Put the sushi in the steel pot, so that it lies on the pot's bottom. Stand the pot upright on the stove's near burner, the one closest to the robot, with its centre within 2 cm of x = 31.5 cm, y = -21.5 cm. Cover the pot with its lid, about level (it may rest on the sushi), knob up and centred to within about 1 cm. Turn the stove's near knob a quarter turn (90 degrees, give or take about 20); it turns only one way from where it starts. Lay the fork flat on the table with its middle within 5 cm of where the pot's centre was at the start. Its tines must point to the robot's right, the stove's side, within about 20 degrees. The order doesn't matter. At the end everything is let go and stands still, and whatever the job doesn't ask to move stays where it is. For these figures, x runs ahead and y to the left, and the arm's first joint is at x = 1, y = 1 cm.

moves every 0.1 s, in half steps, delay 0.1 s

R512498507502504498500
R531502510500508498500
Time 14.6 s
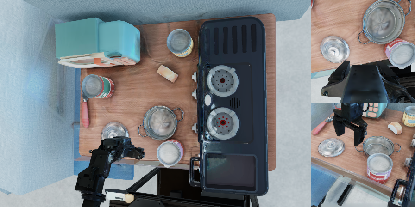C573 R435665221495600494402497520051

R559502525502520498482
R586506533504532496482
R596518535502538496491
R596526533500540496500
R571544520498530496500
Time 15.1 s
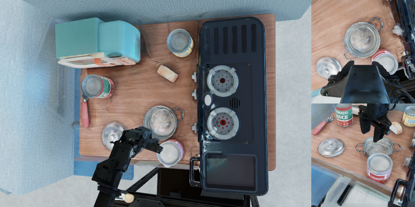C573 R452664231497600503410496544034

R546558507496516498500
R524558495494506500500
R513552487492502500500
R507534486492500502500
R503522484492500502500
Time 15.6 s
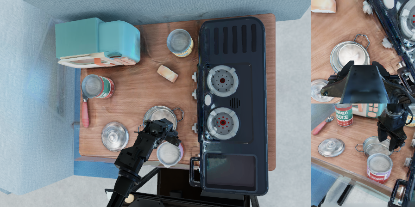C573 R458672234499600505414497551034

R503514488
R503514490494498500500
R503514490
R503512490
R503512490
R503512490
R503512490
R503512490
R501510490
R502508494
hold
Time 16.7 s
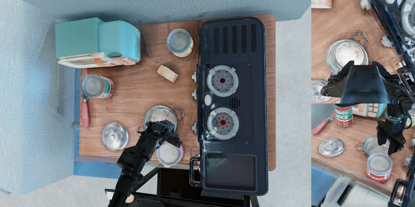C573 R458674232498600502414497551034

R502502498
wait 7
R504510498
R508520498500496502500
R506528498
R502534498
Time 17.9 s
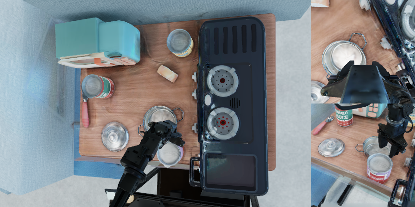C573 R460678232499600502413498549034

R500530498
R498526498
R498514498500502500466
R498506500500502500466
R498500500500502500481
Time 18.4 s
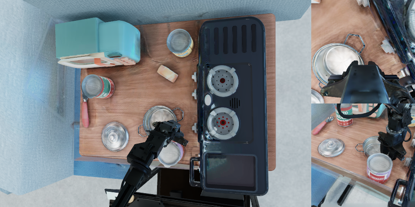C573 R461683232499600502413498549014

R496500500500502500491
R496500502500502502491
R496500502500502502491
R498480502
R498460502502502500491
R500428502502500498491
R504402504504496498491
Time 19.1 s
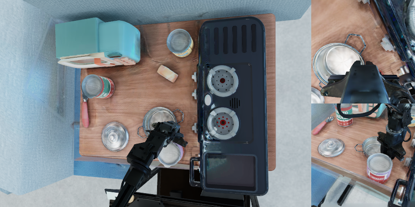C573 R460681230497600497413499549009

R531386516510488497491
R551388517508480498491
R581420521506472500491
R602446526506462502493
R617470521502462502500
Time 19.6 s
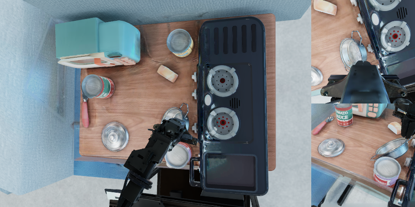C573 R476656235500600502403500524000

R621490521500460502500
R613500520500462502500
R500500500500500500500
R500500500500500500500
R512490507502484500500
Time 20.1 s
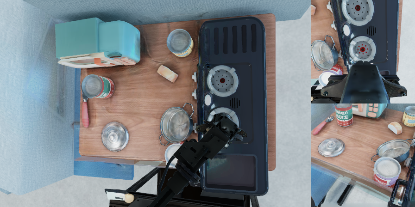C573 R493658237499600498400499504000

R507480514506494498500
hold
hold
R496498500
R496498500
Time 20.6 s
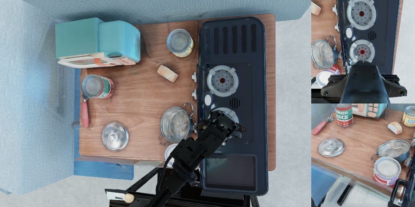C573 R494655239502600501400502498000

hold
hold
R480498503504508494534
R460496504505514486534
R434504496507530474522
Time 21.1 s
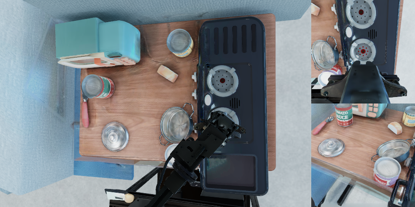C573 R493657238501600500400501504019

R405500493512540463500
R389502486510542459500
R389506482506544458500
R415518489502530468500
R446530493501516478500
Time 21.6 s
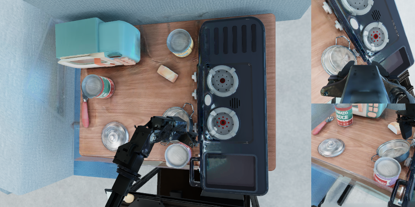C573 R472661234532595494417531546032

R485536491499510490500
R513540489
R514524493
R506512496
R504502500
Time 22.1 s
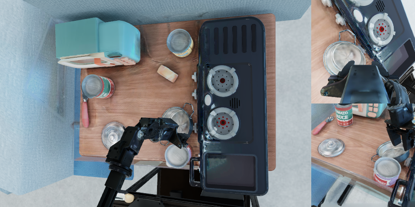C573 R469667232538592493422536551032

hold
hold
hold
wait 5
R504510500500502500500
R510518497
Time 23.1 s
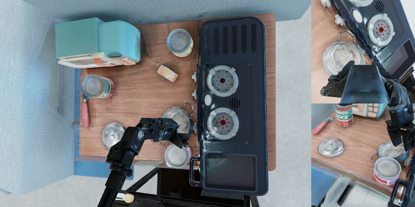C573 R470668232538592494422536551032

R512526495
R514530495
R512528495496500502500
R510526495
R504516496498500502467
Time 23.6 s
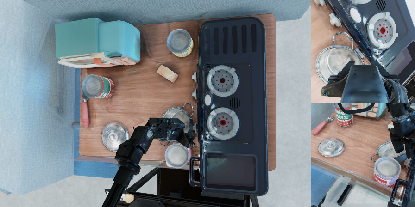C573 R473673232538592493422536552032

R502506498498500500467
R500502500498500500482
R500502498498500500491
R500500498498500500491
R500500500498500500491
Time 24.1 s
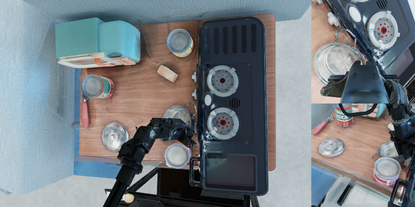C573 R473675232538592493422536552009

R498478502500498504491
R498456506502498506491
R496422508507496526491
R497392516514494543491
R527388519518486541491
R553404517516474535491
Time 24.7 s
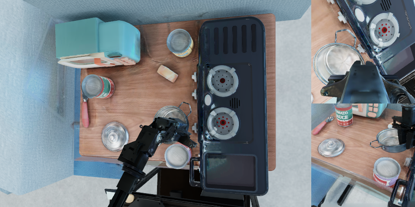C573 R472663233516598494412518544009

R585446517507460524491
R610484524503448514491
R614512524499448512491
R609516522499450512491
R577532514498468508491
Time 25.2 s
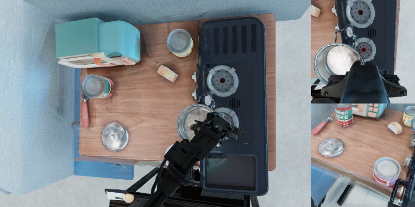C573 R498653239502600500400502495009

R542554508500484506491
R520556501500492504491
R512546499
R504522498
R500506500
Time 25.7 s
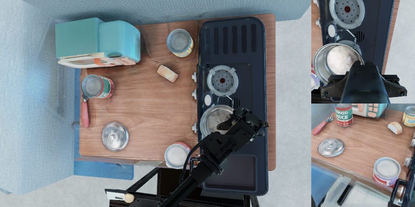C573 R505664239500600499401500489009

hold
R498498504
R498498504
R498498504
R498496504
R498498504
R498498504
R498498504
R498496504
R498498504
R498496504
R494506506
R490516509502496500491
R496522504
R500522500502500502491
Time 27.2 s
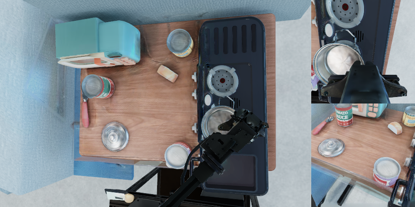C573 R506667239501600499401500490009

R500514500502500502514
R496504502500498502514
R498498504502498502510
R498498504
R496498504
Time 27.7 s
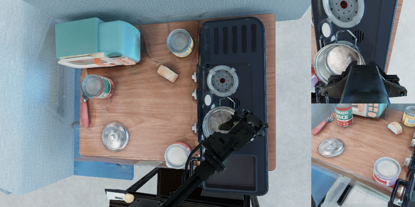C573 R506669239500600499401500489021

R496498504
R496498504
R496474504502502500500
R496448504504504500500
R475436489506532502512
R461428478510558499512
R445438475512566497506
R437458478514572497500
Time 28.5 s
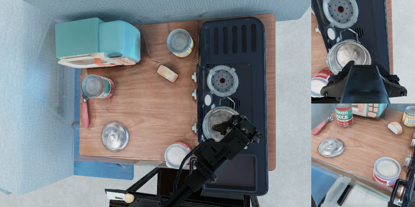C573 R501661235499600501402499520033

R440478471512572493500
R448484463510572491500
R444490463510572491500
R446494463510572491500
R444498467508570492500
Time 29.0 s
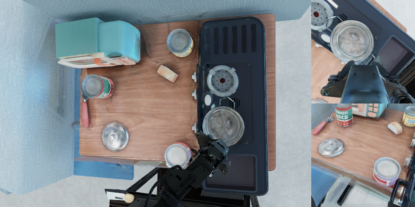C573 R489660225505600506443498582033

R444502467505570490500
R453518475506556492500
R461532480506542492500
R475540489502522496500
R486540499500502502500
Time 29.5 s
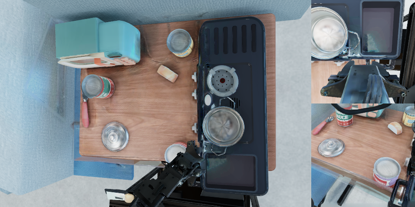C573 R478668217514599503497497600033

R494522504
R494506502
R494502502
R496502502
R496500502
R494500504
R494500504
R496502502
R496500504
R494500504
R494502502
R496500504
R496500504
R490514505
R486528505
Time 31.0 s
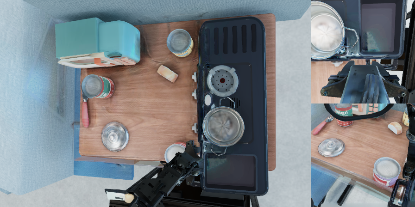C573 R478670217515599505498496600033

R478530503
R474526503
R474512505500498498500
R472502506
R470500506
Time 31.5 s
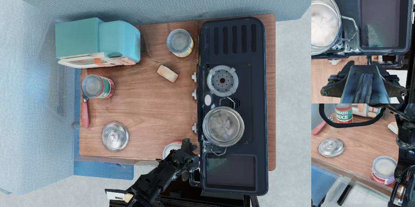C573 R474676217515599504499496600033

R470498506
R470498504
R472498504
R496478502
R518462499504498500500
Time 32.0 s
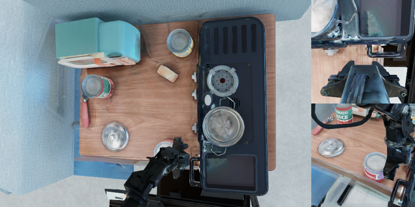C573 R468678217514599502499498600033

R523444511506500500473
R523432523506502500473
R502450566506500500487
R486472601504500502500
R482486605500496502500
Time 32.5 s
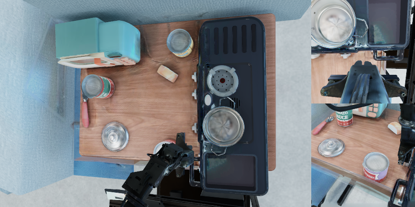C573 R472665228516599506499494600004

R483498597496494500500
R488514565
R486532535
R485538515
R485536513500496502500
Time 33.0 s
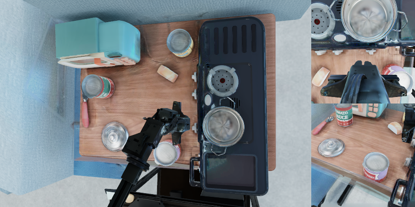C573 R470669241514599503499497600004

R486520509
R490508503
R492502502
R492502502
R492500502
R492502502
R492502502
R492502502
R492502502
R494500502
R492500502
R492502502
R494502502
R492500504
R498514502
R504526500500500500500
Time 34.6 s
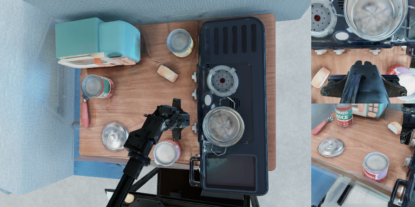C573 R469672243514599505497495600004

R502540498
R502546498
R507536490
R517524481498496500500
R515506481
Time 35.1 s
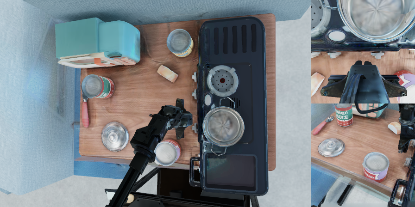C573 R470680242514599505497496600004

R511494483502500500500
R503494486
R501492486
R503494480
R505494476
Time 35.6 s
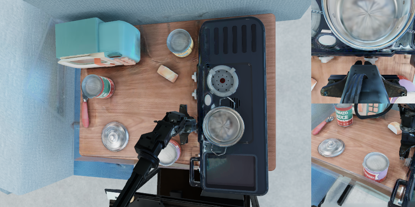C573 R472682238514599505495496600004

R507492476
R507494476
R501506482
R497518490498502502500
R500512492
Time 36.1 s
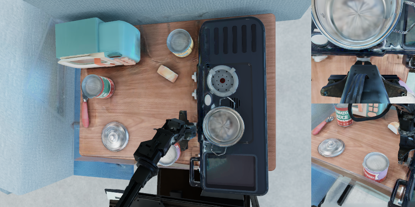C573 R472682235514599506495495600004

R500506494
R498484498498496502500
R498462504500490502500
R485452523500460504500
R473448546502432504500
R471452556504424506540
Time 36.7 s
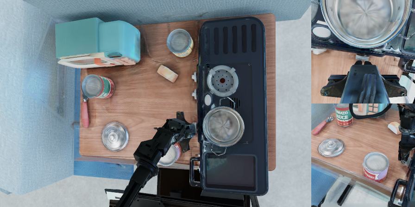C573 R471678236511599505468499595004

R471466552500422506540
R473472552500422506531
R473474552500422506513
R471484548496422504500
R471486548494422504500
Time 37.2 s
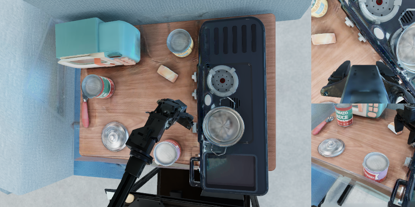C573 R467670248505599510416498555049

R471484550494420504500
R471484550496422504500
R471488550494422504500
R471488548494420504500
R471490548494420502500
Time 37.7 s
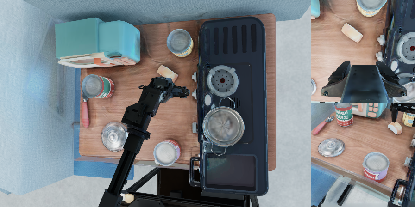C573 R463666259499600505401500484050

R473492548494422500500
R473500548496420498500
R473506548496420498500
R474530536494438498500
R478550529496454498500
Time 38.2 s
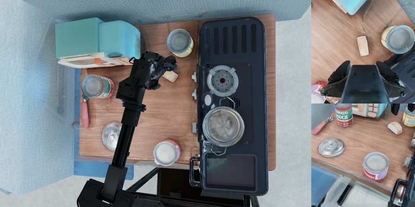C573 R457666271500600501439500421050

R477554515498476500500
R476550507
R482522505
R486508501
R490502501
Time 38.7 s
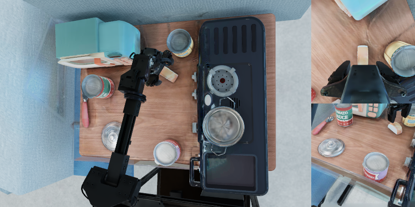C573 R455674274501600500447500415050

R490500503
R490500503
R490502501
R490502501
R490500501
R490500503
R490500503
R490500503
R490502501
R490502501
R490500503
R490510503
R490522503
R490534501
R490540499498500502500
R488538499
